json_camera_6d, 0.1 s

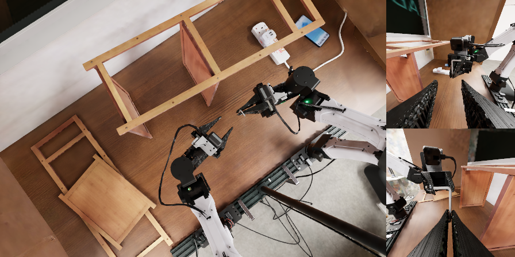R 146 -51 683, -91 41 -3, -41 -90 13, 4. L 91 -10 656, 69 -72 10, 73 68 -9, 45. Camera 950, 1 -11 -99
{"right": {"position": [0.146, -0.051, 0.683], "rotation": [-0.029, -0.133, -0.991, -0.414, -0.901, 0.133], "gripper": 0.004}, "left": {"position": [0.091, -0.010, 0.656], "rotation": [-0.001, -0.135, -0.991, 0.727, 0.680, -0.094], "gripper": 0.045}}

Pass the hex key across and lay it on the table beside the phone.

{"right": {"position": [0.170, -0.072, 0.700], "rotation": [-0.066, -0.119, -0.991, -0.252, -0.959, 0.132], "gripper": 0.000}, "left": {"position": [0.079, -0.012, 0.669], "rotation": [-0.046, -0.174, -0.984, 0.834, 0.536, -0.134], "gripper": 0.046}}
